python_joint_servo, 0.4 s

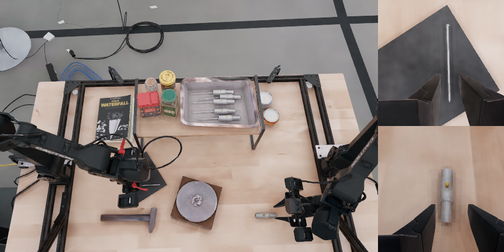R joints 57 73 23 -16 32 48, -147 -255 48, 0 63 -78, 100 3 2, 30. L joints -10 82 38 -29 -3 -10, -38 191 46, 1 -31 -95, -100 -1 -1, 17. Camera -296 31 1046, 42 -1 -91, -3 -100 0
right.servo_j([0.998, 1.270, 0.408, -0.285, 0.562, 0.831])
right.gripper.move(0.030)
left.servo_j([-0.172, 1.429, 0.660, -0.500, -0.052, -0.166])
left.gripper.move(0.017)

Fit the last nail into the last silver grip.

right.servo_j([1.011, 1.318, 0.421, -0.282, 0.583, 0.894])
right.gripper.move(0.029)
left.servo_j([-0.170, 1.444, 0.652, -0.469, -0.052, -0.164])
